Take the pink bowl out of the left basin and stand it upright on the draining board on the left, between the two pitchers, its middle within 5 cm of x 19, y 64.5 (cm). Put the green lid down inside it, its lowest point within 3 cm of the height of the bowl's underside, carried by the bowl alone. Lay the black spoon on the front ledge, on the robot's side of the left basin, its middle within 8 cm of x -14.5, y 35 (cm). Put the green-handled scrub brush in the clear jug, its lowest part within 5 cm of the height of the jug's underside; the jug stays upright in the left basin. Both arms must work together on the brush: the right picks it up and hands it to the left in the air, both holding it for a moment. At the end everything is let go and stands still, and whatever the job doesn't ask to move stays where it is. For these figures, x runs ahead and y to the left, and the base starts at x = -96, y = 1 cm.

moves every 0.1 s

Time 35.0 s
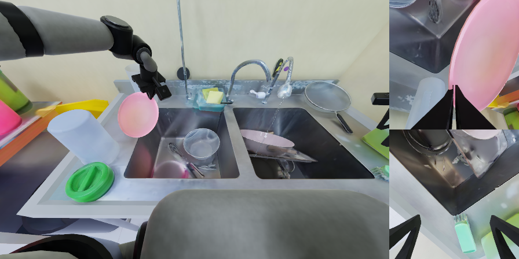C546 R647575312492599508564500576089e607498233 L447569364474595519426493433002e426502274

L482494519504520507499
L481496518504520507499
L481497518503519508499
L482501515501519508499
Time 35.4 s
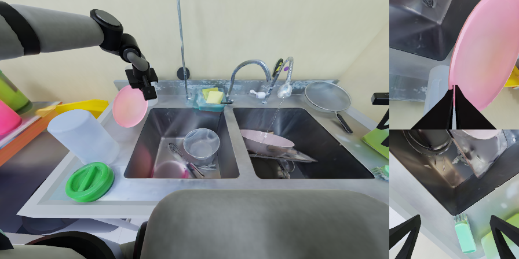C546 R647575312492599508564500576089e607498233 L439568371472591531412488454002e426503275

L484504514499519509499
L485511510496518510499
L487517507494517511499
L489522502491516512499
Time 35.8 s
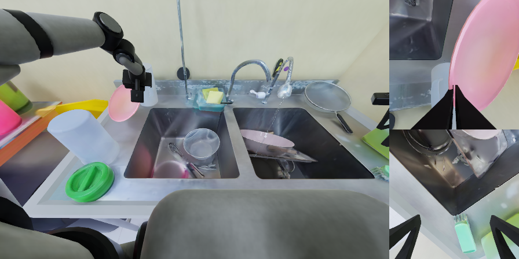C546 R647575312492599508564500576089e607498233 L432572375467588534406474478002e427506280

L491525499489514512499
L492527497488513513499
L493529497488512513499
L493529496487512513499
